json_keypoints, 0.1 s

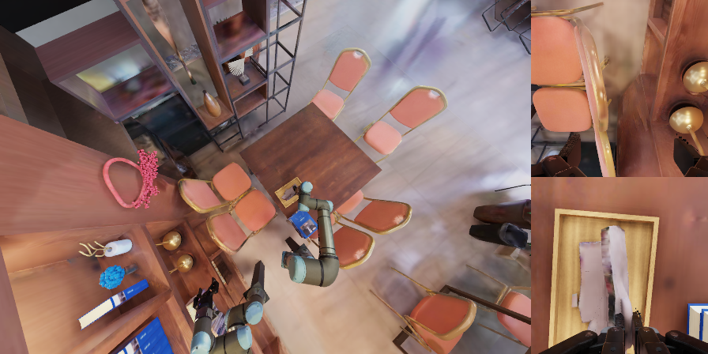R 466 -526 163, 0 1 -100, -100 -4 0, 9. L 370 311 431, 49 0 -87, -1 100 -1, 87. Camera 488 -211 1445, 19 -14 -97, -59 -80 0
{"right": {"points": [466.2, -526.6, 283.2, 480.5, -525.3, 163.2, 451.1, -526.5, 163.3]}, "left": {"points": [311.9, 311.2, 535.9, 369.6, 364.3, 430.4, 371.2, 257.0, 431.9]}}

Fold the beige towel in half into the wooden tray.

{"right": {"points": [455.7, -526.9, 274.0, 465.5, -525.5, 154.0, 445.4, -526.4, 154.1]}}
